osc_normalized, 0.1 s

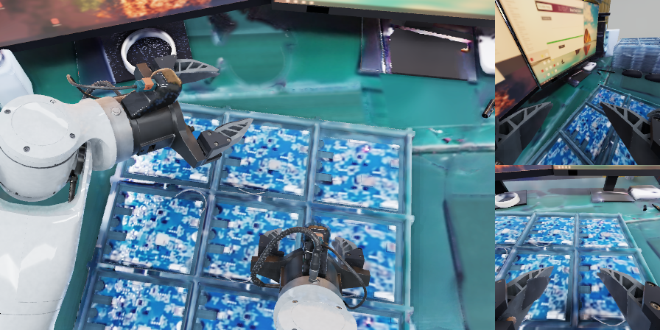R 341 -80 55, 71 -13 -70, -18 -98 0, 79. L 499 26 193, 47 -78 -41, -87 -48 -9, 79. Camera 121 17 792, 42 -2 -91, -5 -100 0

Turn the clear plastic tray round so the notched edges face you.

[0.000, 0.000, 0.000, 0.000, 0.000, 0.000, -1.00, -0.075, -0.160, -0.034, 0.014, -0.011, -0.157, -1.00]
